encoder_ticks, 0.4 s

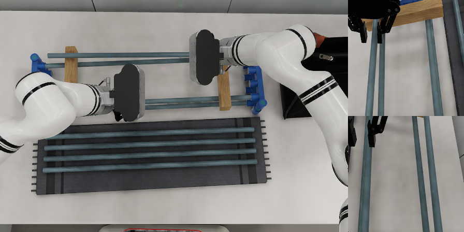R joints 58 95 -109 -58 -113 -64 114, 510 -74 160, 34 38 -86, 93 2 38, 20. L joints -45 -96 109 94 126 82 -139, 393 75 155, 26 -32 -91, -96 -1 -28, 21. Camera 145 -4 981, 25 -2 -97, 0 -100 2
2712,3127,804,1392,760,1321,3341,20,1536,954,3290,3116,3482,2986,464,21

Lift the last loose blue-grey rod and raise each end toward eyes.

2720,3135,801,1397,753,1325,3351,20,1434,956,3236,2794,3420,2840,704,20
